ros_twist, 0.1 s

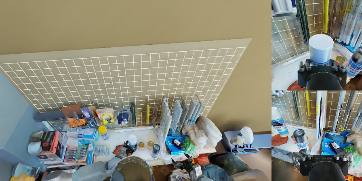R 306 -323 198, 79 23 -56, 29 -96 1, 104. L 448 2 184, 74 -39 -56, -50 -87 -5, 64. Camera -55 -17 1283, 70 -3 -71, -8 -100 -3

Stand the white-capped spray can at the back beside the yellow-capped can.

right_twist: {linear: {x: 0.000, y: 0.000, z: 0.000}, angular: {x: 0.00, y: 0.00, z: 0.00}}
right_gripper: {position: 0.104}
left_twist: {linear: {x: 0.033, y: 0.061, z: 0.005}, angular: {x: 0.02, y: -0.04, z: 0.16}}
left_gripper: {position: 0.023}
